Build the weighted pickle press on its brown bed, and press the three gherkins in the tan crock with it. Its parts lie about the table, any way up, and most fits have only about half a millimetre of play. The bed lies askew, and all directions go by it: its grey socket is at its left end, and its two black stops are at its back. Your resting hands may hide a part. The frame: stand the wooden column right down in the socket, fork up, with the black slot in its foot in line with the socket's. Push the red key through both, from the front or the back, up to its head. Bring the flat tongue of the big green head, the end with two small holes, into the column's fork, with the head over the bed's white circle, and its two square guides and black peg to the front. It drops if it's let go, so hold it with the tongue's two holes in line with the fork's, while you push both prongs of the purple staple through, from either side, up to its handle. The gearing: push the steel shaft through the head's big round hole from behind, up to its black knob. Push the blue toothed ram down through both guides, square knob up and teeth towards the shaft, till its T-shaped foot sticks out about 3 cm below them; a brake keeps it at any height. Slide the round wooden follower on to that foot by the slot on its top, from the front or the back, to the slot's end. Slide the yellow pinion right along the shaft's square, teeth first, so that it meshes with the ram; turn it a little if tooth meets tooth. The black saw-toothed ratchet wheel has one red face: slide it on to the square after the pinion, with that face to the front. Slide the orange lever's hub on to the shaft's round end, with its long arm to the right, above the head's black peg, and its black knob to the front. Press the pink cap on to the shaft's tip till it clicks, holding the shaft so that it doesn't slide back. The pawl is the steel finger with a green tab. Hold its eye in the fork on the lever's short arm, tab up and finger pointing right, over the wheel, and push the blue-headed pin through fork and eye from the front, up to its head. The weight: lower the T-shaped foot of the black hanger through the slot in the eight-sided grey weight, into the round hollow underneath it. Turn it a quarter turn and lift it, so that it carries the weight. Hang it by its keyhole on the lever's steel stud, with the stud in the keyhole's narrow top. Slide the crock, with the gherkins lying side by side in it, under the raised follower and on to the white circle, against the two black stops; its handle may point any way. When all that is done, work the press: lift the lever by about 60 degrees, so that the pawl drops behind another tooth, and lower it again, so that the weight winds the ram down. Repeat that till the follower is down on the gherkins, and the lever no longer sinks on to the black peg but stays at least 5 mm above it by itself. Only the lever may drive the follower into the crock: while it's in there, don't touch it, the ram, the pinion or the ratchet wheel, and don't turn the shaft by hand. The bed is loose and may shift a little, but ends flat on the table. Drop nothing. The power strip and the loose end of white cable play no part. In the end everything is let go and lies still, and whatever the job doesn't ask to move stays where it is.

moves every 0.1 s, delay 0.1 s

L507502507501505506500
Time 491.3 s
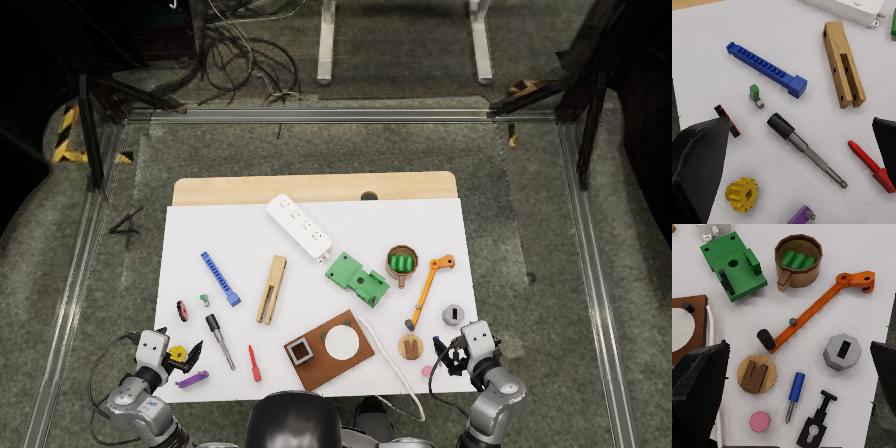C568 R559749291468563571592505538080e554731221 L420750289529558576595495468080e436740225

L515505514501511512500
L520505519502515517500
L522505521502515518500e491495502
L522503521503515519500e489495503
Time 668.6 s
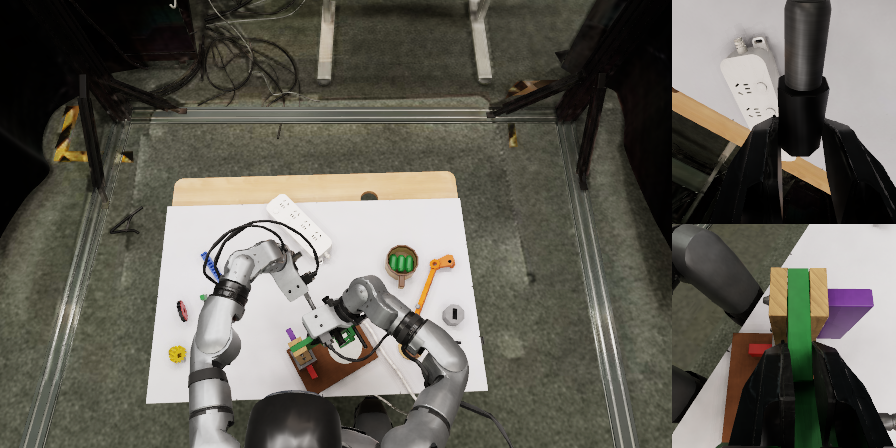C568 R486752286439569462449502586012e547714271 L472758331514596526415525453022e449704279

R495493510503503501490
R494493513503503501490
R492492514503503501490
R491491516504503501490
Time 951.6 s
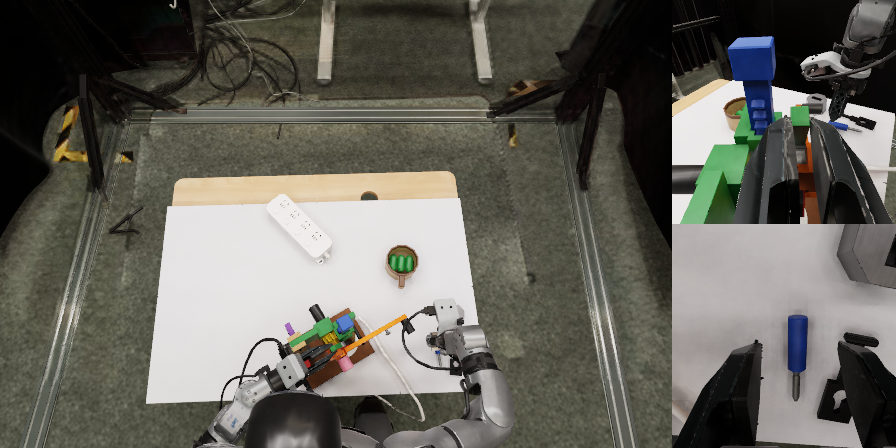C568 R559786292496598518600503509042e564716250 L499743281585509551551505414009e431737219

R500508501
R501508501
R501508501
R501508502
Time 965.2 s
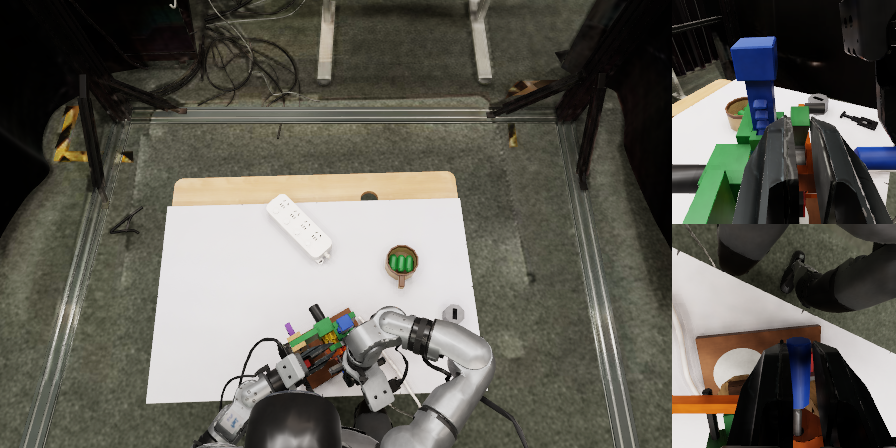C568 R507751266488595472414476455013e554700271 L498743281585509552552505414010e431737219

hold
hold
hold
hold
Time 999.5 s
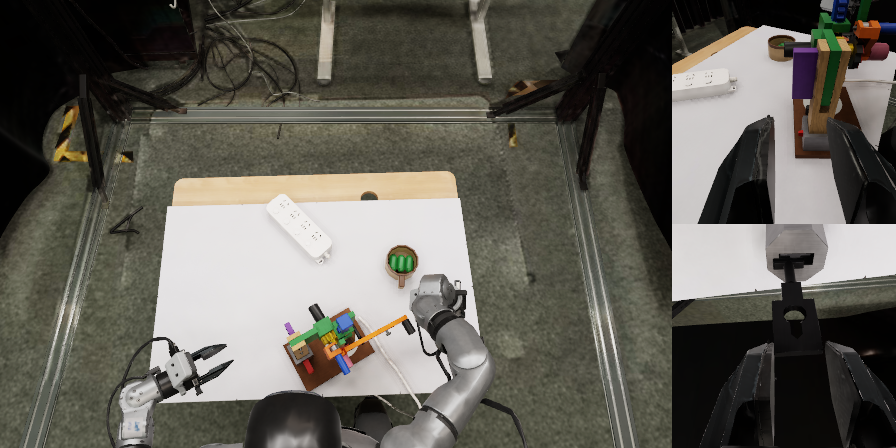C568 R571767306550586498510496599028e555703270 L446746279584525549550500414029e417720213

R499497504
R500498502
R500499502
R499499502
R499499502
R500498502
R500498502
R500498502
R500498502
R500498502
R500498501
R501499501
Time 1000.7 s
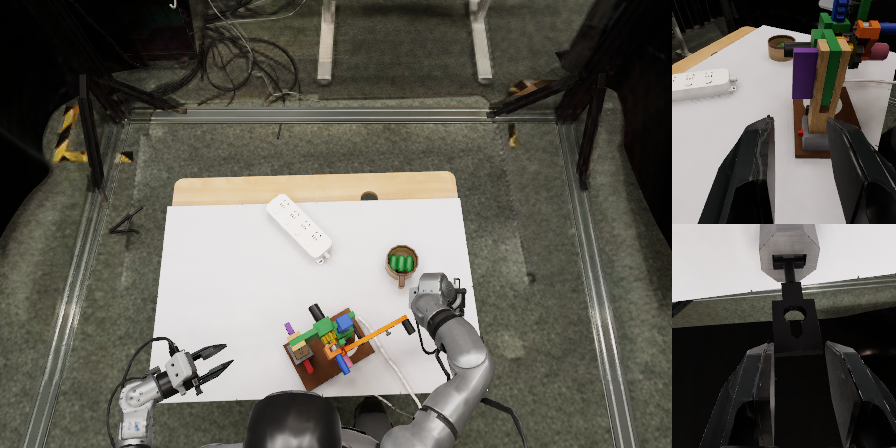C568 R571767307550586499510495599028e554703270 L446746279584525549550500414029e417720213

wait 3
R500501500500501500490
R500502500
R500503500
R500504499
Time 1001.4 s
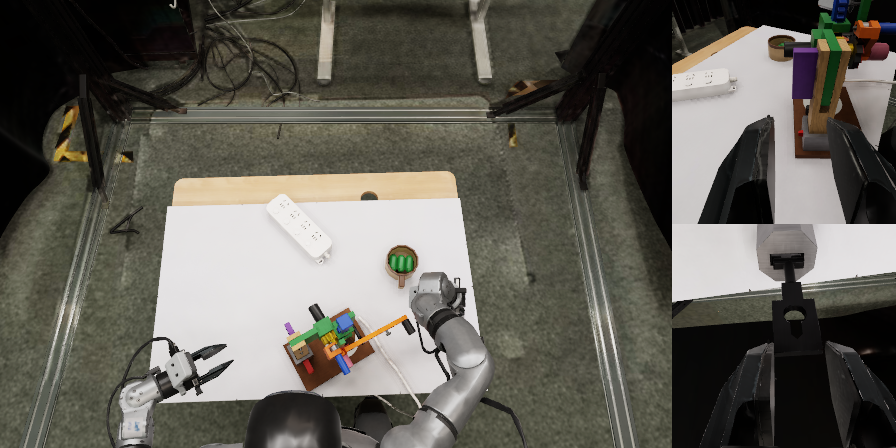C568 R571767308550586500510494599028e554703270 L446746279584525549550500414029e417720213

R500505498
R500506498
R500508498
R500509499
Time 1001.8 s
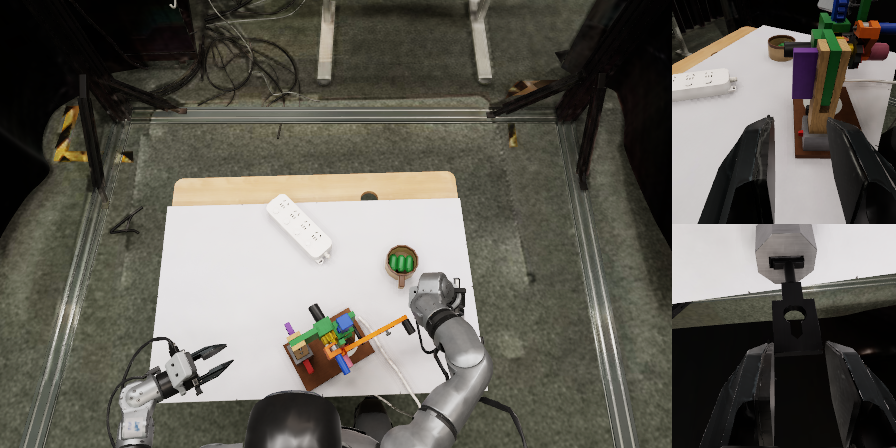C568 R571768307551586499511494599028e554704270 L446746279584525549550500414029e417720213

R499509499
R499508499
R499509499
R500508499
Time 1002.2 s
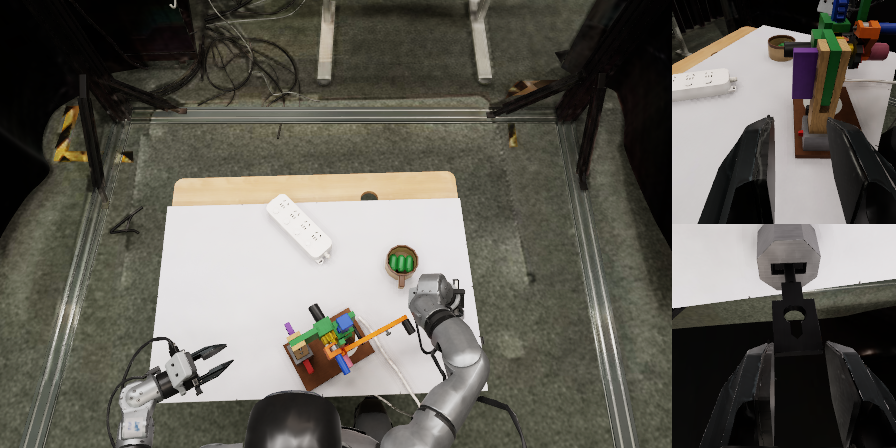C568 R571770307551586499510495599028e553706270 L446746279584525549550500414029e417720213

R500508499
R499509499
R499508498
R500506497
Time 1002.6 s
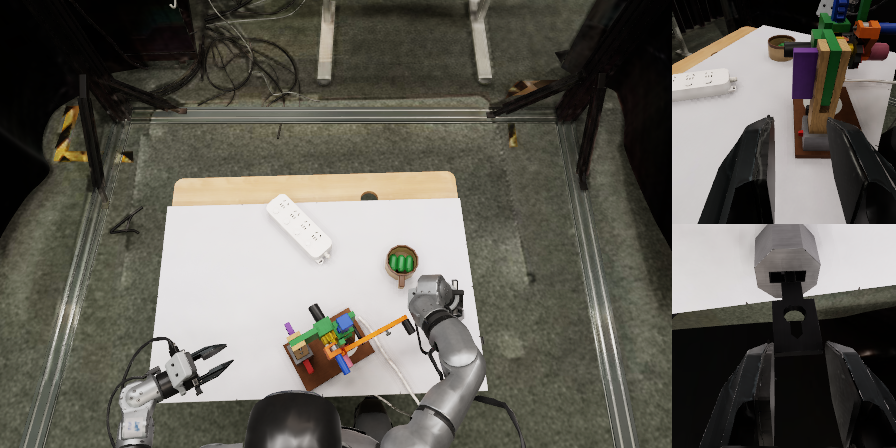C568 R571772308551586500510494599028e552707271 L446746279584525549550500414029e417720213

R499504497
R499503497
R499503497
R499503497
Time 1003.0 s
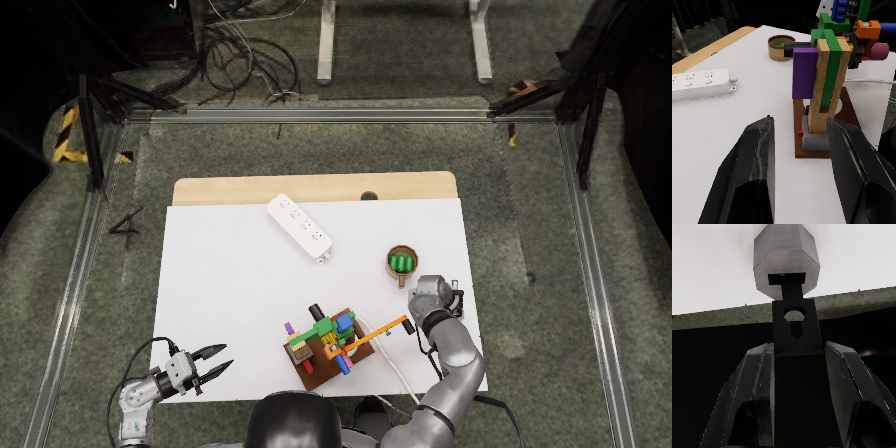C568 R571773308551586500510494599028e552707271 L446746279584525549550500414029e417720213

R499503497
R499503497
R499503497
R500503497
R500502498
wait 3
R500501499499496500490
R500501500500491499490
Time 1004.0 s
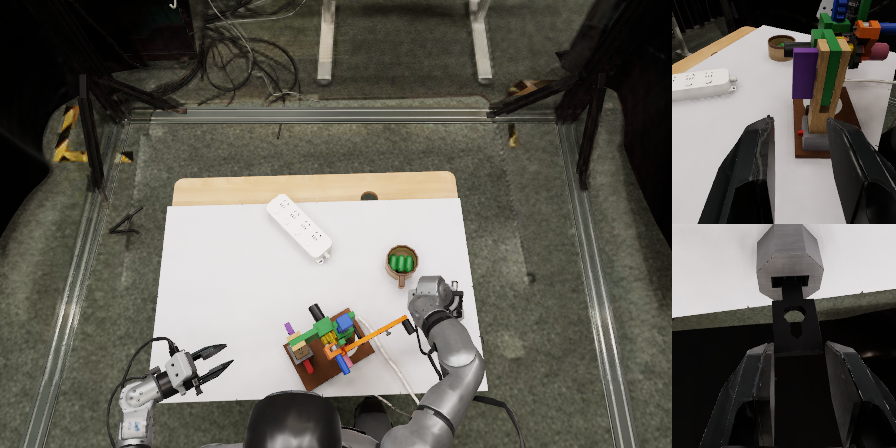C568 R571773308551586500510494599028e552707270 L446746279584525549550500414029e417720213

R500501499500486499490
R500501499500484499490
R499500501500484499490
R499500501500484499490
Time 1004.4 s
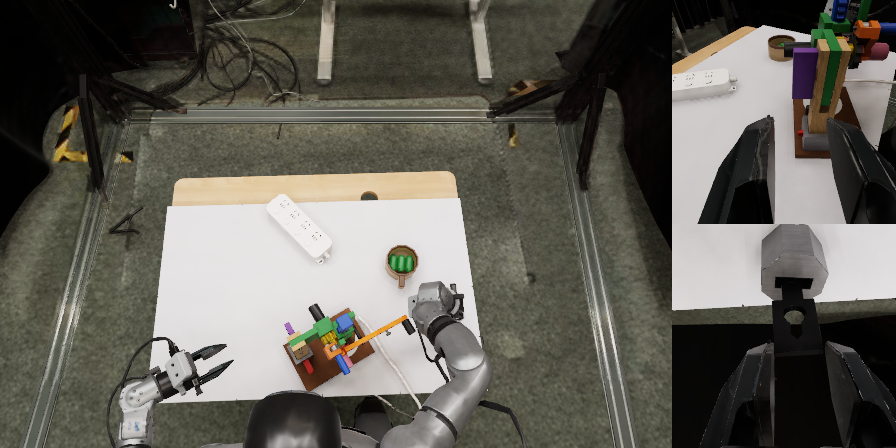C568 R571774307550586507495494600028e555706268 L446746279584525549550500414029e417720213

R500500501500484499490
R500500500499484499490
R500500500499484499490
R500500500500484499490
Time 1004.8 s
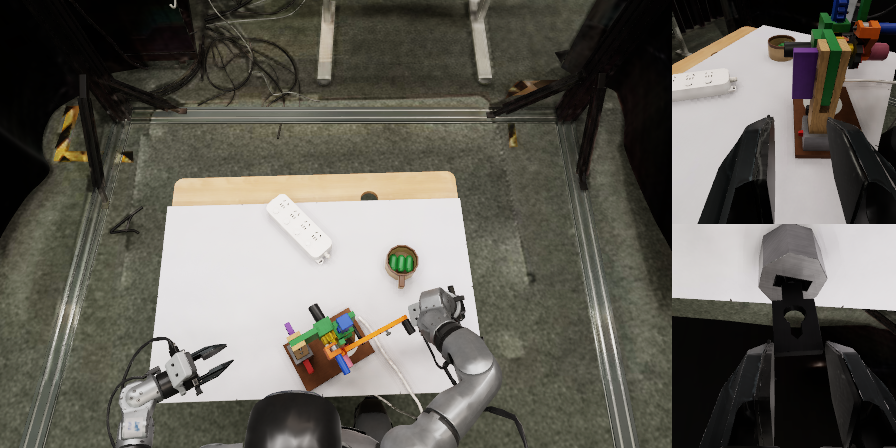C568 R571774307548586516478495597028e558704266 L446746279584525549550500414029e417720213

R500500500500484499490
R499500500500484499490
R500500500500489499490
R500500500500494500490
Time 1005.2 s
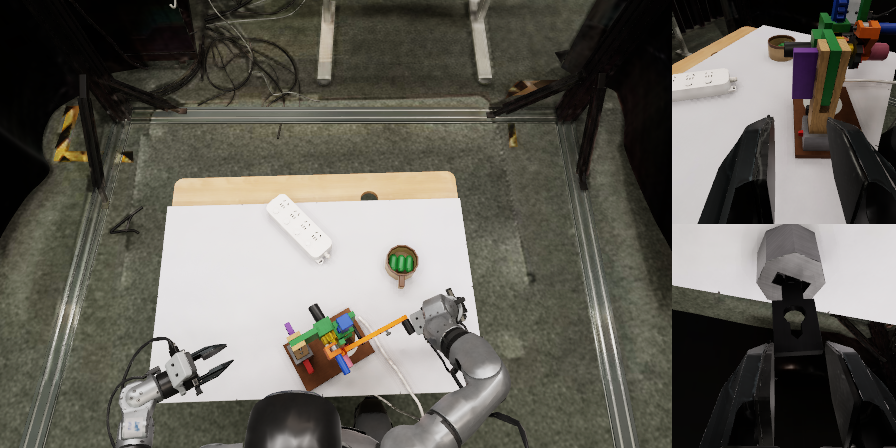C568 R571774307545586523462495592028e560702264 L446746279584525549550500414029e417720213

hold
hold
hold
hold
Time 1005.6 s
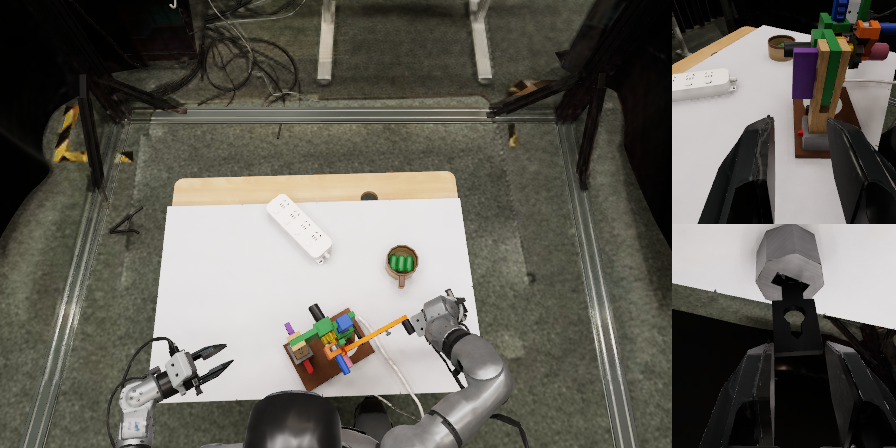C568 R571774307544586524461494592028e561702264 L446746279584525549550500414029e417720213

hold
hold
hold
R500501500500494499490
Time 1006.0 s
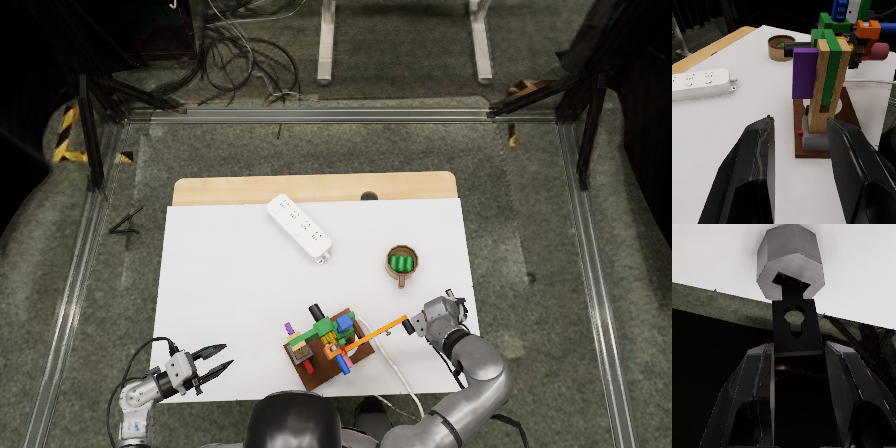C568 R571774307544586524460495592028e561702264 L446746279584525549550500414029e417720213

R500502500500487500490
R500502500500482500490
R500503500499480500490
R500503500499480499490
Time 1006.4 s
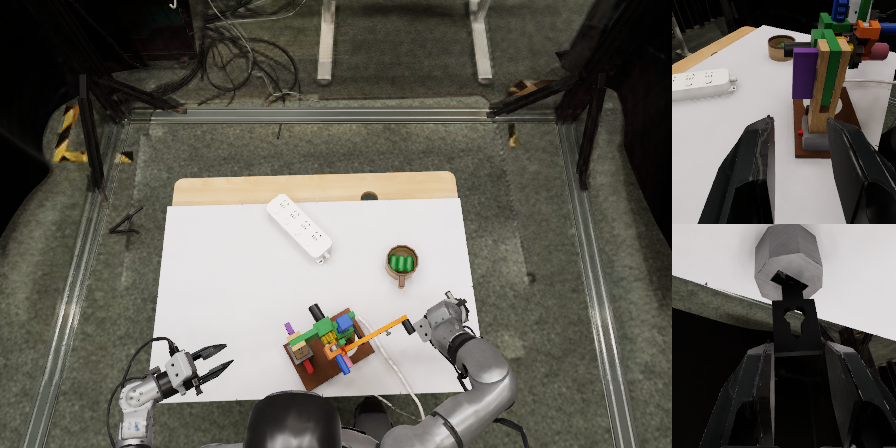C568 R571774308539586532445494583028e563700262 L446746279584525549550500414029e417720213

R499502499499480499490
R499502498499480500490
R499502498499480500490
R499502498499480500490
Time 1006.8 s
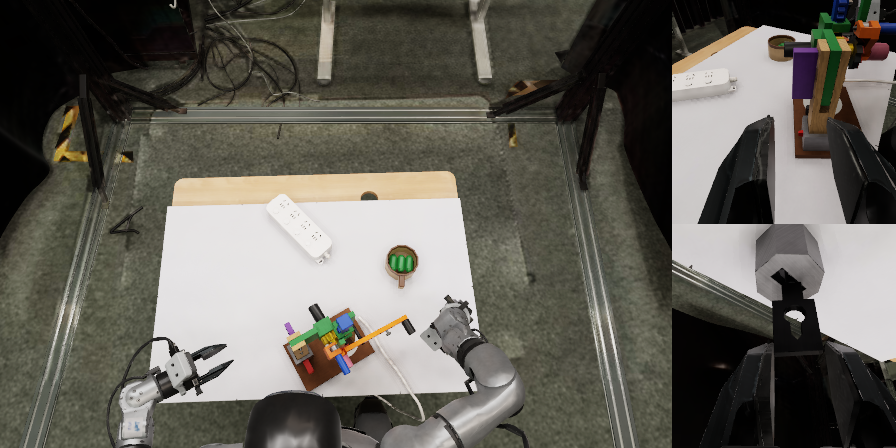C568 R571774308531586541427494568028e564698260 L446746279584525549550500414029e417720213

R499502499499480500490
R499501499498480500490
R499502499498480499490
R500502498499480499490
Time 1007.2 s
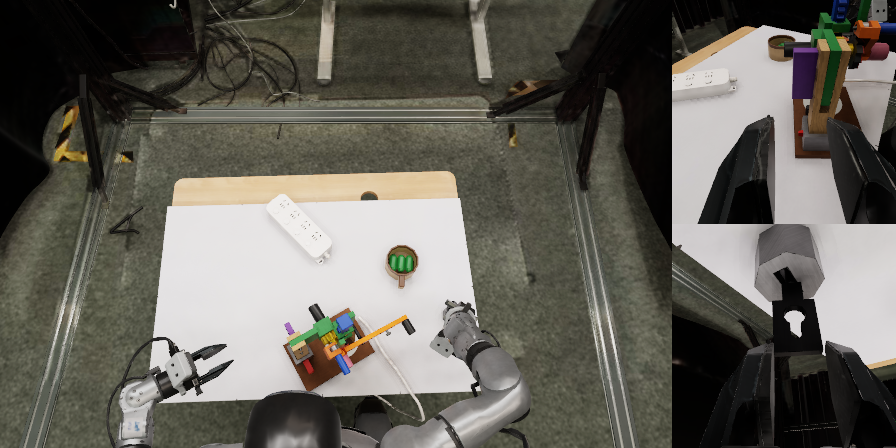C568 R571774308521586546413494549028e566697258 L446746279584525549550500414029e417720213

R500502499499480500490
R500501498499480500490
R500501498499480500490
R500501498499480500490
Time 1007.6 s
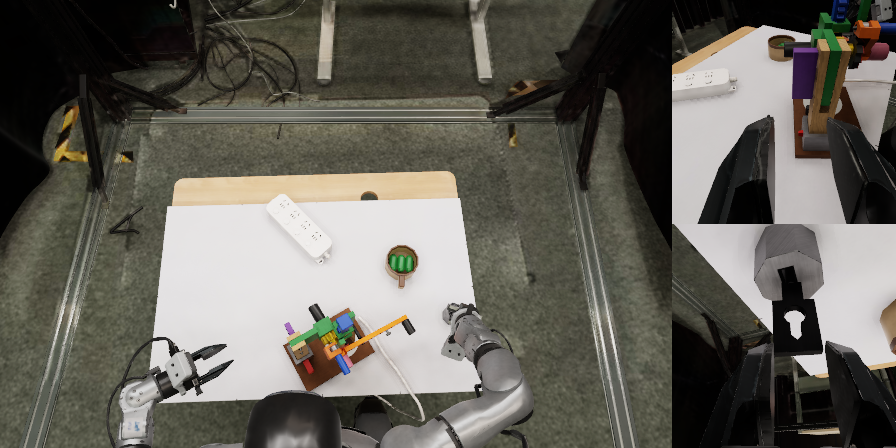C568 R571774308509586550404494528028e566696258 L446746279584525549550500414029e417720213

R500501499499480500490
R500501499499487500490
R500501499499494499490
hold
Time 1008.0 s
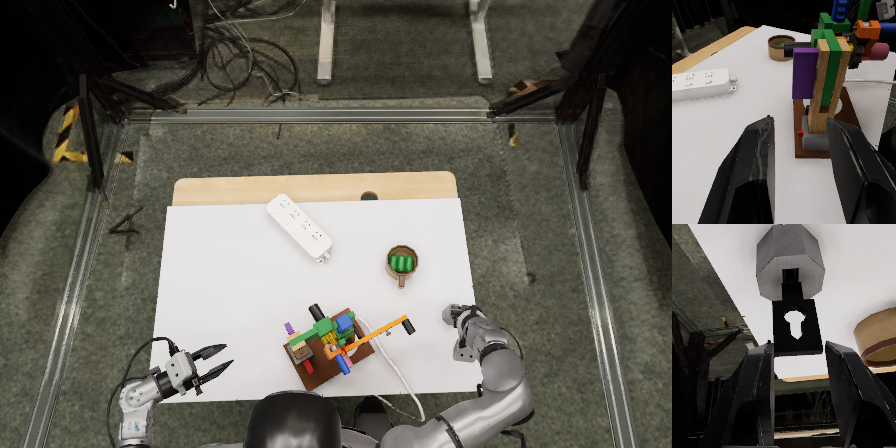C568 R571774308500586550401494511028e566696258 L446746279584525549550500414029e417720213

hold
hold
R500500500499499500490
R500498500499498501490
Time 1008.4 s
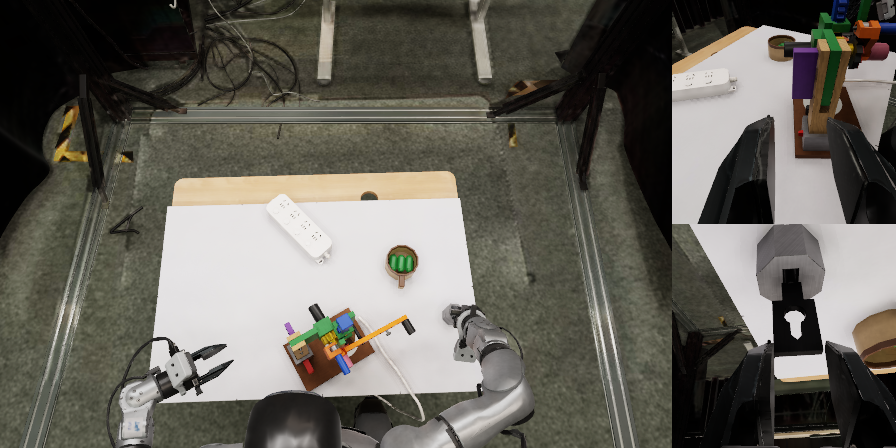C568 R571774308500587550401495510028e566695258 L446746279584525549550500414029e417720213

R501497500
R501496500499497501490
R502495501
R502495501
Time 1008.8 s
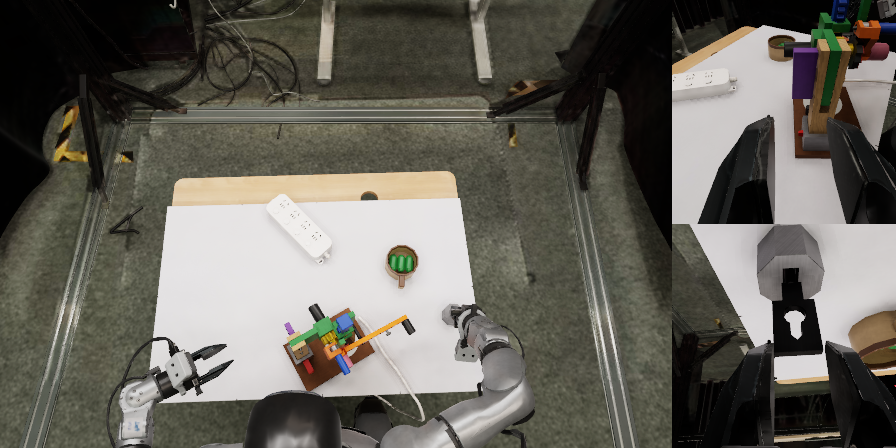C568 R570773307498587549400494507028e566695258 L446746279584525549550500414029e417720213

R502494501
R502494500
R501494499
R501495499
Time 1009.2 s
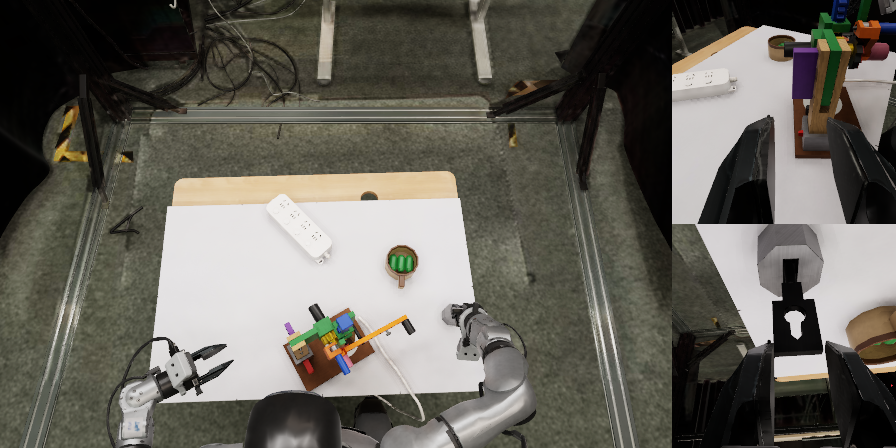C568 R571771308497587549400493507028e566693258 L446746279584525549550500414029e417720213

R501494500
R502492501
R502489502
R503489504
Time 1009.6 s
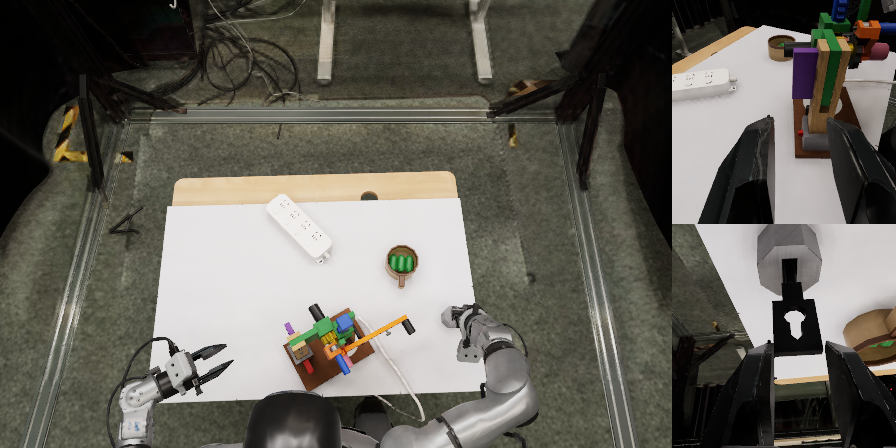C568 R570770306497588547400493507028e567692257 L446746279584525549550500414029e417720213

R502489505
R502489504
R502488504
R502490505
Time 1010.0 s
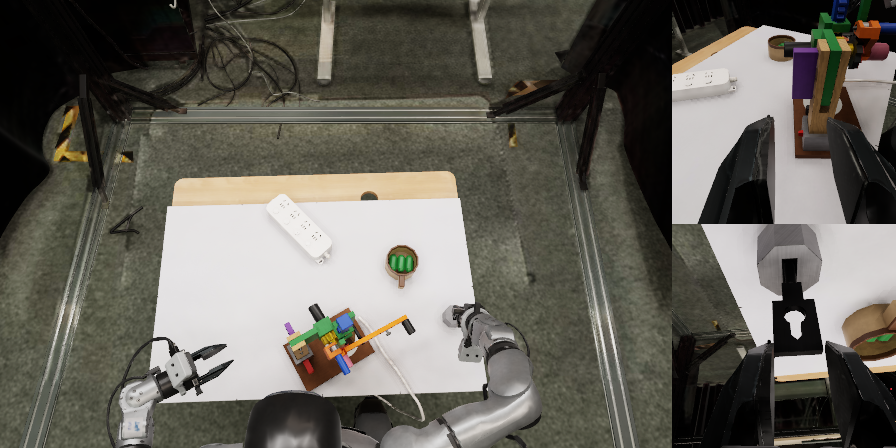C568 R571767306497588547400494507028e567690256 L446746279584525549550500414029e417720213

R501493505
R502494505
R502494505
R502494506503501499490
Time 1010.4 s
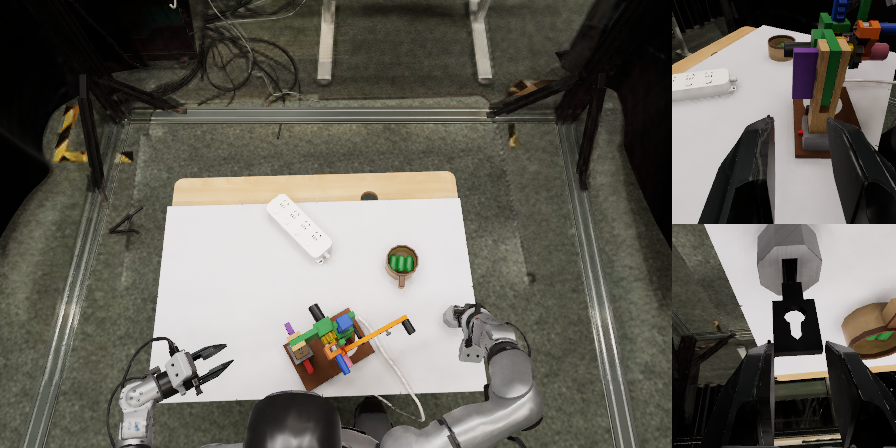C568 R571767306498589546400494507028e567690256 L446746279584525549550500414029e417720213

R501495506503501500490
R501495506503501500490
R502494507503501500490
R502494507503501500490
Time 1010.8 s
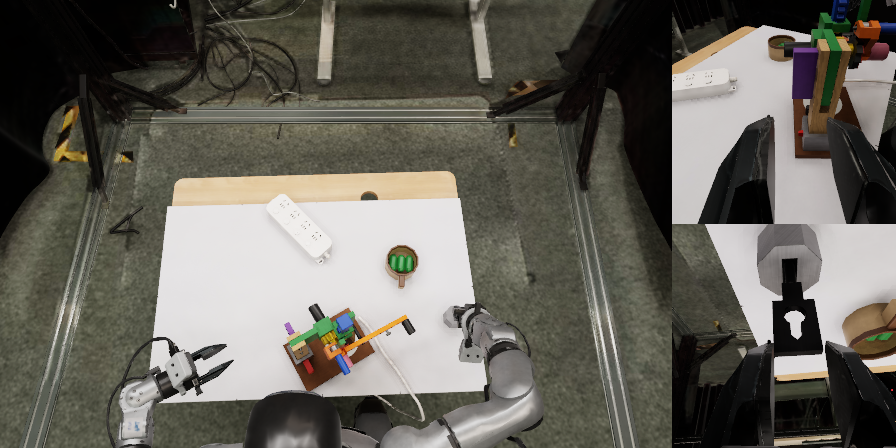C568 R570767306498588547400494507028e567690256 L446746279584525549550500414029e417720213

R502494506503501500490
R502494507503501500490
R502494507503501500490
R502495507503501500490
R502495507503501500490
R502494507503501500490
R501495506503501500490
R501495506503501500490
R502495507503501500490
R502495506503501500490
R502495506503501500490
R502495506503501500490
R502495506
R502495506
R502495506
R501496505
R501497504
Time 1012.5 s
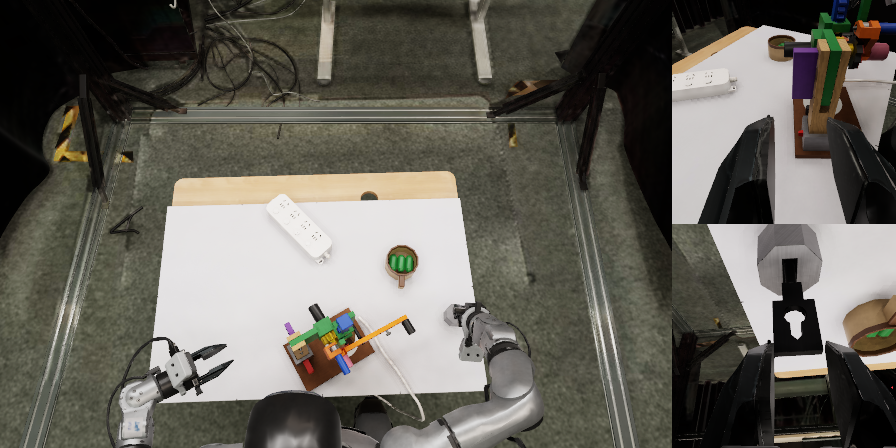C568 R571766307498588548400494507028e567689256 L446746279584525549550500414029e417720213

R501498502
R501498502
R497498488501497500490
R493498473501493500490
R489500465500490500490
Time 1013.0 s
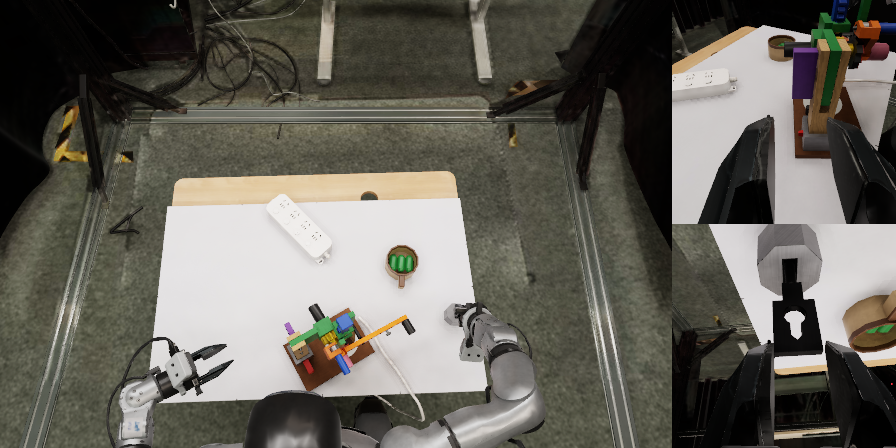C568 R571765304498587550400494505028e568688253 L446746279584525549550500414029e417720213

R479502463499488500490
R472499467499488500490
R471496470500489500490
R467496472499488501490
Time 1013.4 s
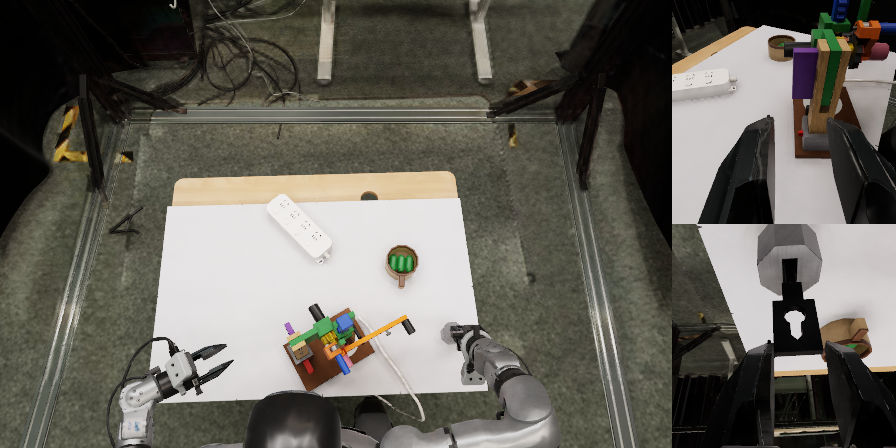C568 R565764293492587549400495493028e570684246 L446746279584525549550500414029e417720213

R463496473499487501490
R462495475499488501490
R458496479498487501490
R456497482498485501490
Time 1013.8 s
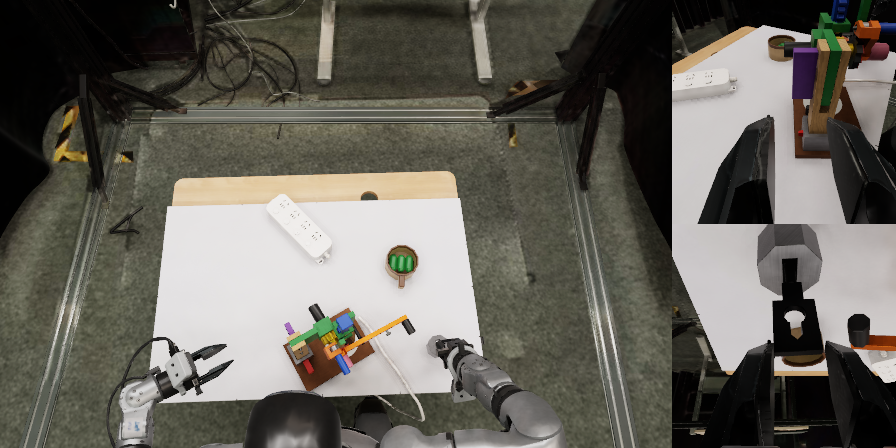C568 R554761285486587548402495481028e570681242 L446746279584525549550500414029e417720213

R459498485498486501490
R460500493499485501490
R462502499500485501490
R464504501500485501490
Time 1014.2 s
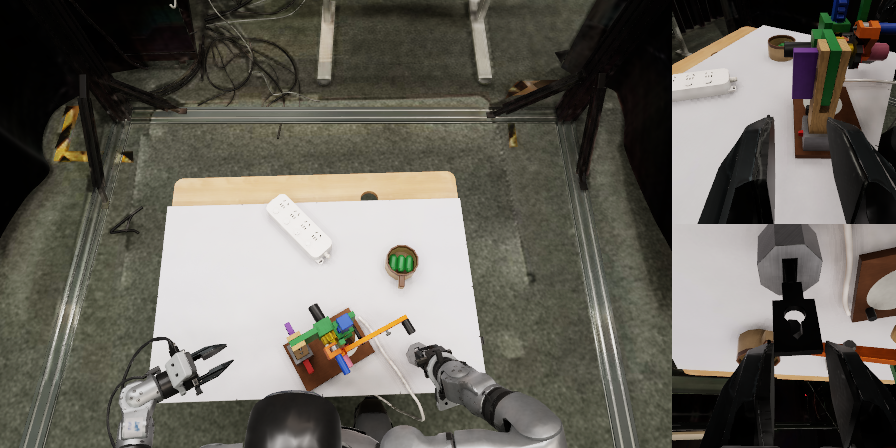C568 R542761283479587544406495465028e570682243 L446746279584525549550500414029e417720213

R476503499499490501490
R483503503499493500490
R486502505499495500490
R485502507499496501490
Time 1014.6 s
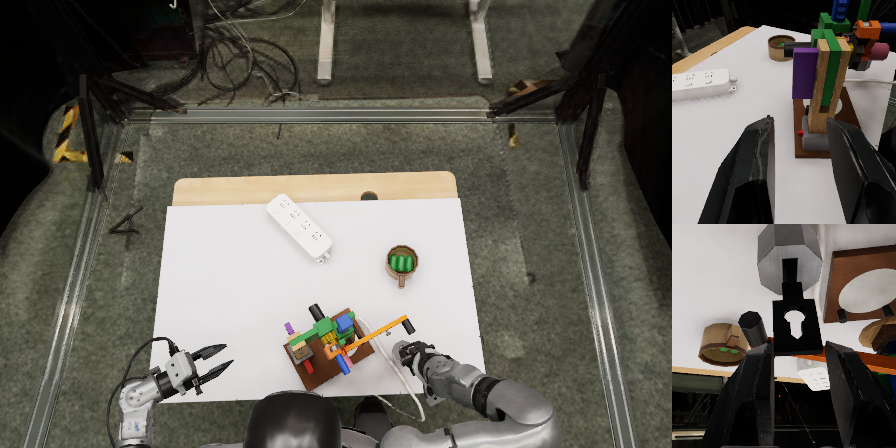C568 R536762285474587542411496455028e570684247 L446746279584525549550500414029e417720213

R488502505499497501490
R490502504
R491502503
R490501504499498501490
